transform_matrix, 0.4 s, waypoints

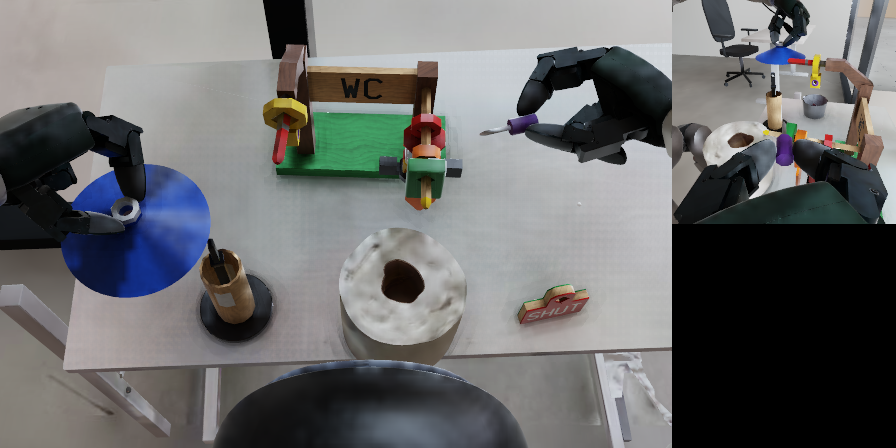R 380 -144 202, -23 94 -25, 97 24 -1, 12, tips -13 77 129, -13 98 127, -50 44 61. L 288 202 219, -30 -62 -72, 91 -42 -2, 21, tips 26 72 120, 30 100 126, 53 42 46. Camera -8 5 766, 46 3 -89, 1 -100 -3
right matrix: -0.051 0.971 -0.232 0.380 0.247 0.237 0.940 -0.144 0.968 -0.009 -0.252 0.202; gripper: 0.012; thumb: -0.013 0.077 0.129; index: -0.013 0.098 0.127; middle: -0.050 0.044 0.061
left matrix: 0.288 0.909 -0.302 0.288 0.664 -0.416 -0.621 0.202 -0.690 -0.022 -0.724 0.219; gripper: 0.021; thumb: 0.026 0.072 0.120; index: 0.030 0.100 0.126; middle: 0.053 0.042 0.046

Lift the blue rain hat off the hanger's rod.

right gripper: 0.000
left matrix: 0.122 0.983 -0.140 0.266 0.710 -0.185 -0.680 0.269 -0.694 -0.016 -0.720 0.125; gripper: 0.000
